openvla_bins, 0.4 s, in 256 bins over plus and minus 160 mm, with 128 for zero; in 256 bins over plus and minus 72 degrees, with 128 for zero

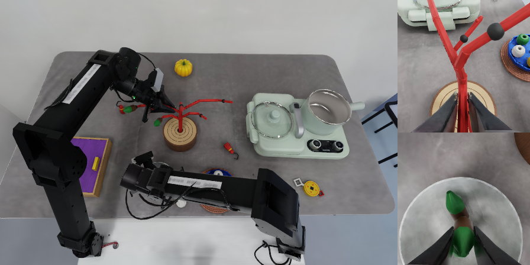R -138 155 720, -19 8 98, 91 -37 21, 19. L -87 -76 683, 74 38 55, -10 88 -47, 8. Camera 770, 4 -46 -89

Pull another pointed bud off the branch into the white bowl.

128 128 128 128 128 128 126 127 128 128 128 128 128 0
